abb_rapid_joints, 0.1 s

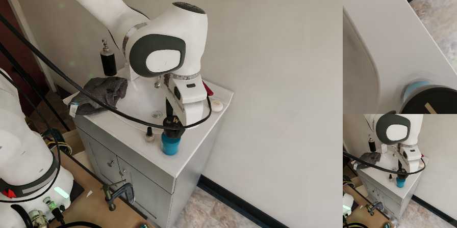R joints -22 -15 -14 -153 -7 139 51, 327 -235 117, -1 0 -100, -58 -81 0, 72. Camera -31 -419 548, 63 35 -69, 54 -84 7
MoveAbsJ [-22.3,-15.3,-13.9,-153.2,-6.8,138.7,51.4], vmax, fine, tool0;
g_MoveTo 72.0;

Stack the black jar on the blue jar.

MoveAbsJ [-22.5,-15.1,-14.2,-155.1,-7.0,141.3,51.0], vmax, fine, tool0;
g_MoveTo 31.2;
